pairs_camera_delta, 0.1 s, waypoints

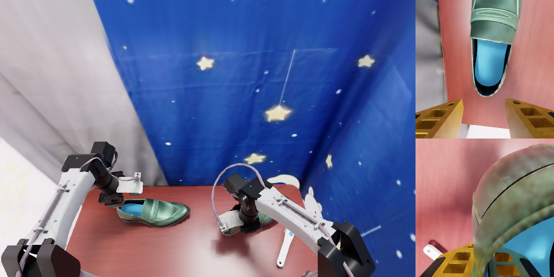R 128 315 761, -3 72 70, -29 -67 68, 5. L -307 204 767, 11 56 82, 9 82 -57, 40. Camera 900, -3 -64 -77

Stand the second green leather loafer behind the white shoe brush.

R: position x=-37 y=+31 z=-12 rotation rx=-1.4 ry=+6.9 rz=+6.6 grip=-5 | L: position x=+0 y=+1 z=+1 rotation rx=+0.0 ry=-0.2 rz=-0.2 grip=+1
